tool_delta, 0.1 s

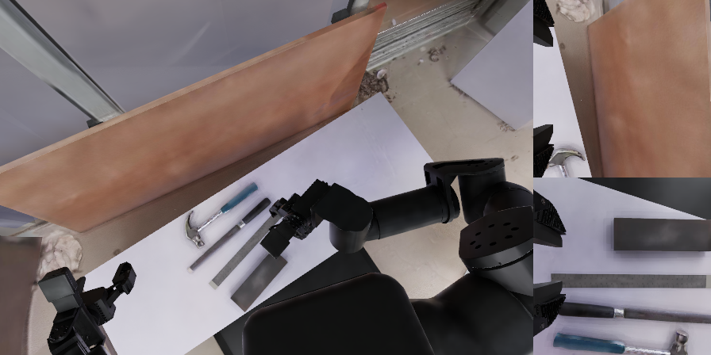R 52 1010 87, -17 98 -10, -74 -6 67, 40. L -376 888 -28, -19 81 55, 95 0 32, 82. Camera 1148, 0 98 21, 100 0 0

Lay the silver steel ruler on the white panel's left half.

R469494475499506500501
